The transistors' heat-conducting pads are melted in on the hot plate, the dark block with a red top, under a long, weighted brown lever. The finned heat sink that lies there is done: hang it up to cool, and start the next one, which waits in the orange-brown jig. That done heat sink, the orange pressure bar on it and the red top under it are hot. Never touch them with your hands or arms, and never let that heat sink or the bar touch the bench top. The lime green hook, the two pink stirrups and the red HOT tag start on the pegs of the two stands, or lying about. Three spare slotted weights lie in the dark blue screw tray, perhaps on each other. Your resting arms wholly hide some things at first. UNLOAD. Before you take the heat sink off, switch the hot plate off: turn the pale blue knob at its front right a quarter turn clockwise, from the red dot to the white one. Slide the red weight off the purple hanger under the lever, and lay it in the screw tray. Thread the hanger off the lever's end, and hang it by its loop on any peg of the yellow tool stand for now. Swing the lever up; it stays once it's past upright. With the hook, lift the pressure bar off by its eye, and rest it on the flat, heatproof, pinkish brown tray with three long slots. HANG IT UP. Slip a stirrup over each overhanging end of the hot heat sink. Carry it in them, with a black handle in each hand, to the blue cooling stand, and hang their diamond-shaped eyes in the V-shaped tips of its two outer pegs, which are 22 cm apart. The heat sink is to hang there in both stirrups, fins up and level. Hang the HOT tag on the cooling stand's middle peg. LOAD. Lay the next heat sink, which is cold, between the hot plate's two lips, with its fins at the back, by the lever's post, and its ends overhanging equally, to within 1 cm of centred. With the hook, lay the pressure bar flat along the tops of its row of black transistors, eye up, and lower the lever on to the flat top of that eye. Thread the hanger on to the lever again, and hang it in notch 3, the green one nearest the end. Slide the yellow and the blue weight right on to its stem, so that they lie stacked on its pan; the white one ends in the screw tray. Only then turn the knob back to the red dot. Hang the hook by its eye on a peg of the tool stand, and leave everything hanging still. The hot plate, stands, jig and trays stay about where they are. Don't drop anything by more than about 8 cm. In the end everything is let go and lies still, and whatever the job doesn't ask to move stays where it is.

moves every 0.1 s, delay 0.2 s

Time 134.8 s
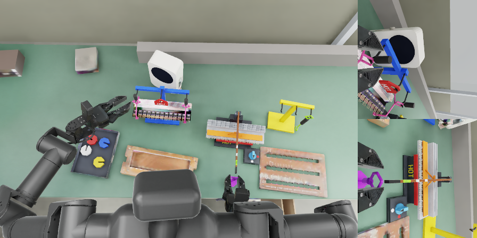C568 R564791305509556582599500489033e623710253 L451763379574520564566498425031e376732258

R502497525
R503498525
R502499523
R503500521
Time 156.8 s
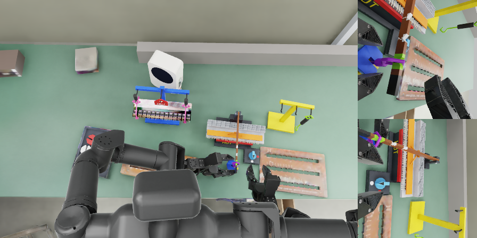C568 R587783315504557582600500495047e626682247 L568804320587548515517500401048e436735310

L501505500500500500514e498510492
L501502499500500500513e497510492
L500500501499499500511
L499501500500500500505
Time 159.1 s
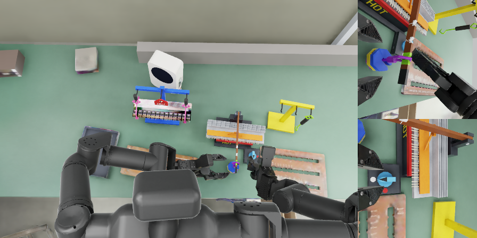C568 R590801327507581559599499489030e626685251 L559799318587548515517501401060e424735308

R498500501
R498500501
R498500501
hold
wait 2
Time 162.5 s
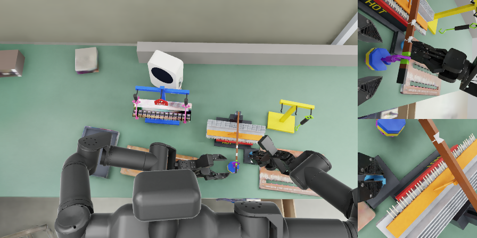C568 R589811334464588533567500574010e626691255 L559799318587548515517501401060e424735308

R500500500498471497500
R500500500499475497500
R500500501499479497500
R500500501499486498500
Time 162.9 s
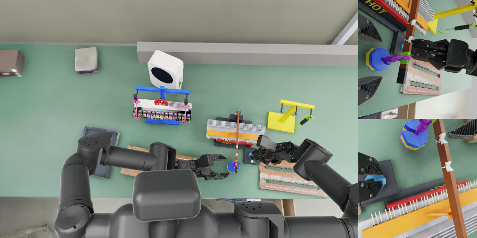C568 R589811334459590513530500595010e625695259 L559799318587548515517501401060e424735308

R500500501500491499500
R500501500500495500517
R500501501500499500517
R500501501500500500513
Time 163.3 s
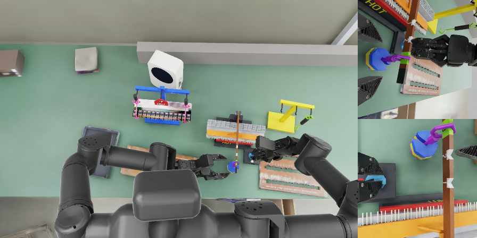C568 R589811333460591505511500599011e625699261 L559799318587548515517501401060e424735308

R499500501500500500505
hold
hold
hold
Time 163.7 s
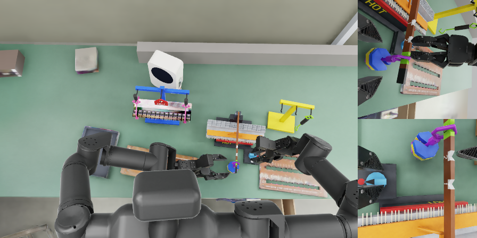C568 R590811333460591504510500599025e625699261 L559799318587548515517501401060e424735308

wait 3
R504492500
R507483500
R513473500
R515468499
R516469499
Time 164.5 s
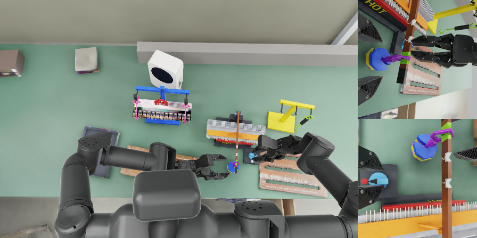C568 R591806333459591504510501599026e625696260 L559799318587548515517501401060e424735308

R514472499
R511478499
R509481500
R505489500
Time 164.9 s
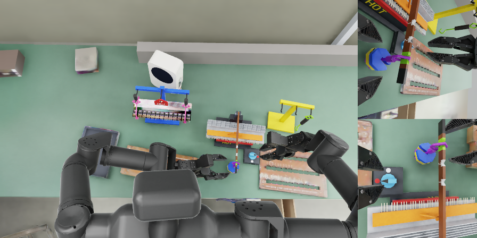C568 R596795333460591504510500599026e626689256 L559799318587548515517501401060e424735308

R502496500
hold
hold
hold
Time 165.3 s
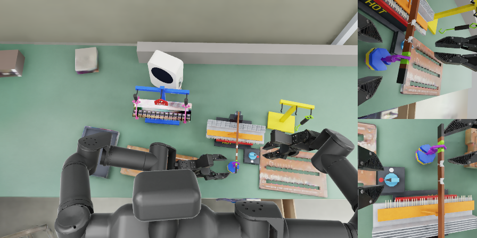C568 R598791333460591504510500599026e626687255 L559799318587548515517501401060e424735308

hold
hold
hold
hold
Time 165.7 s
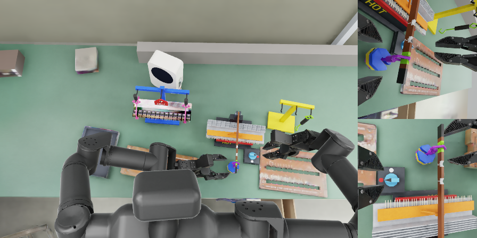C568 R598791333460591504510500599026e626687255 L559799318587548515517501401060e424735308

hold
hold
hold
hold
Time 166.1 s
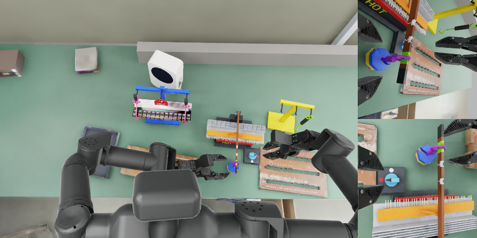C568 R598791333460591504510500599026e626687255 L559799318587548515517501401060e424735308

hold
hold
hold
hold
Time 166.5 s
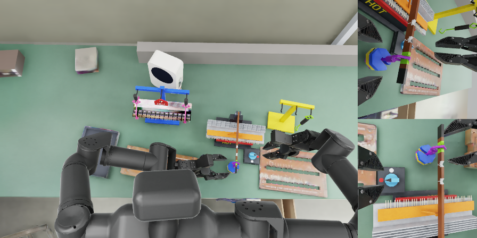C568 R598791333460591504510500599026e626687255 L559799318587548515517501401060e424735308

done
